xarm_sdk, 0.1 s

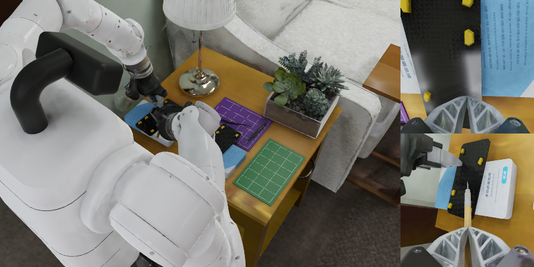R 392 193 117, 26 65 -72, 18 -76 -62, 7. L 514 311 49, 17 -22 -96, 8 97 -21, 0. Camera -199 -396 1089, 51 38 -77, 60 -80 0
right.set_servo_cartesian([391.5, 192.9, 116.9, -139.0, -18.0, -1.9])
right.set_gripper_position(59)
left.set_servo_cartesian([514.4, 310.5, 48.9, -167.7, 10.4, 177.7])
left.set_gripper_position(0)

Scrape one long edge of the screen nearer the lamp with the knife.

right.set_servo_cartesian([390.2, 204.5, 119.9, -138.8, -18.2, -2.0])
right.set_gripper_position(0)
left.set_servo_cartesian([511.5, 310.0, 46.2, -168.0, 7.9, 177.6])
